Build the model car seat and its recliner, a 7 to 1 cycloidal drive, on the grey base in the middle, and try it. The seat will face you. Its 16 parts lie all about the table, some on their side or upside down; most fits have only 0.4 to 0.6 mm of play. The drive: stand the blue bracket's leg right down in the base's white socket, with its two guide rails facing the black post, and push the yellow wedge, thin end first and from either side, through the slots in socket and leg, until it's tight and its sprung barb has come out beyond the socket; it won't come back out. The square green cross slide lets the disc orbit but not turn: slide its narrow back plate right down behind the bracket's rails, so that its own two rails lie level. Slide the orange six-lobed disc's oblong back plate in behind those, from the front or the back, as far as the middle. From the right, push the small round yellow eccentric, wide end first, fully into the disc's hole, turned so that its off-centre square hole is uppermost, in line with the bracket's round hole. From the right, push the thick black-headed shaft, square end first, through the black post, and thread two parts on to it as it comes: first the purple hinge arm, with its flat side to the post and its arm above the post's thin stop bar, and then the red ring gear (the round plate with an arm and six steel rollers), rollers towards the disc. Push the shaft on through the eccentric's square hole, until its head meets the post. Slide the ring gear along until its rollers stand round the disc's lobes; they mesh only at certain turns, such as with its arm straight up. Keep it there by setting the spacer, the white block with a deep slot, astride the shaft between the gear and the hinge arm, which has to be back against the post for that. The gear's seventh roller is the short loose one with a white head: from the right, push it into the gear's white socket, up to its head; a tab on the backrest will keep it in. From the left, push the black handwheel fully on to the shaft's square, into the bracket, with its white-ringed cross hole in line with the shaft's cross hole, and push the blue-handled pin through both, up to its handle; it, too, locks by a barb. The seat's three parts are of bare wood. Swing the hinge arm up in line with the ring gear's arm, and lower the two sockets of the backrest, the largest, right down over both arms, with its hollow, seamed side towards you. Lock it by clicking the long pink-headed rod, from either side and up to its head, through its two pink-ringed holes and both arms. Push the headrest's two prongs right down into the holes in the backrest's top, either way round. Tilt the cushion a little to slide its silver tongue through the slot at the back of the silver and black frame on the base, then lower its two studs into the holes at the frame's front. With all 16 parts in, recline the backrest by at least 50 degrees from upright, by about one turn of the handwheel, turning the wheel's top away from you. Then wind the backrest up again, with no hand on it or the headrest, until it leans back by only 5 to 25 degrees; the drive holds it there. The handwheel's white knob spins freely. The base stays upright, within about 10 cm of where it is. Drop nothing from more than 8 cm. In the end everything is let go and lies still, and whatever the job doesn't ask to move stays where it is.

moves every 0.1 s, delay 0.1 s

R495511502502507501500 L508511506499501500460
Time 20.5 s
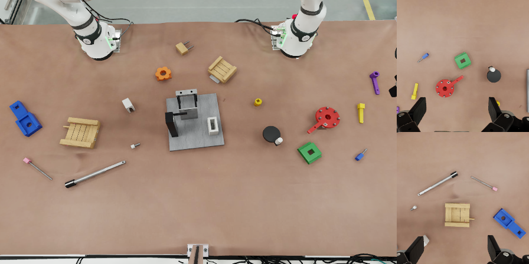C570 R351615317499600495400499508088e361566436 L622616313498600494400498496089e626567435

R491521503504513503500 L516522513498501500460
R489524503504514504500 L518524515497502500460
R486526503504515505500 L522527523496503500475
R484525502503516506500 L523528528495504500491
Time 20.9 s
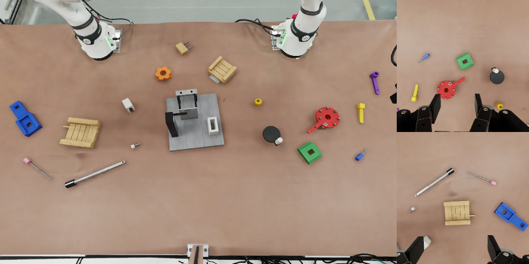C570 R350620318498600499402498518088e361566436 L626622314498600493400498496050e627566438

R483525503503517506500 L524530532495504500500
R485518502502513506500 L518523529496503500500
R485518502502513506500 L518524529496503500500
R485520502502514507500 L519525527495504500500
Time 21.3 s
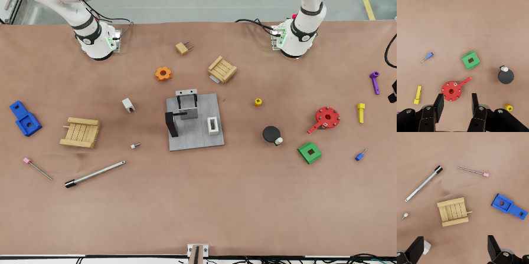C570 R348627319494600504406494532088e361567434 L633631320498600491400498498044e627565446

R484523502502516507500 L522529528494505500500
R486519501501512506500 L518523524495504500500
R485520501501513506500 L518524526495504501500
R484520502501514507500 L518525526495504501500
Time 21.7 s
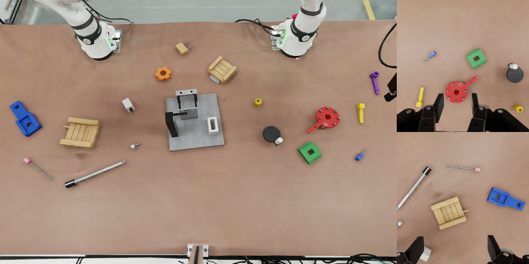C570 R345634320491599508411489544088e361567433 L639640325498599487400498500044e628564453

R483523503502516508500 L521528527495504501500
R485518502501512507500 L516522524495503501500
R485519501501512507500 L516522524495503501500
R484520501501513508500 L516523524494504501500
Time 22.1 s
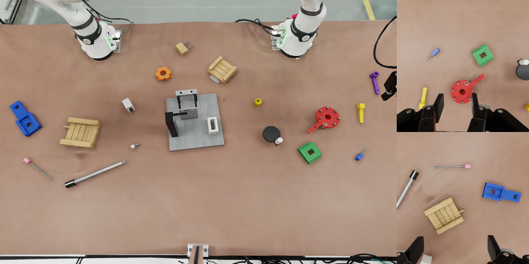C570 R342640321488599512419483556088e361568431 L646649330498599484400498502044e629564458

R483523502501515509500 L519527526494504501500
R486519501501512508500 L515521523495503501500
R486520501501512508500 L515522524495503501500
R485520502500513508500 L515522523495504501500
